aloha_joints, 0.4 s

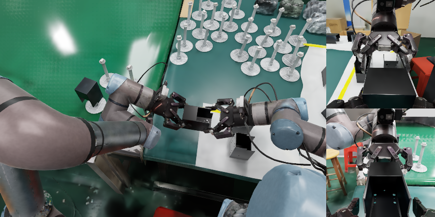R joints 64 -94 136 -105 -32 60, 415 -110 145, 16 86 -48, 98 -18 1, 87. L joints 58 -66 123 -181 -145 -128, 425 -58 141, -16 -86 -48, -98 18 0, 63. Camera 9 8 880, 53 4 -85, 2 -100 -4
[1.018, -1.159, 2.151, -3.150, -2.534, -2.242, 0.72, 1.111, -1.648, 2.373, -1.835, -0.558, 1.047, 0.99]

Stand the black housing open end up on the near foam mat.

[1.017, -1.165, 2.150, -3.139, -2.529, -2.238, 0.34, 1.125, -1.637, 2.382, -1.871, -0.551, 1.069, 0.27]
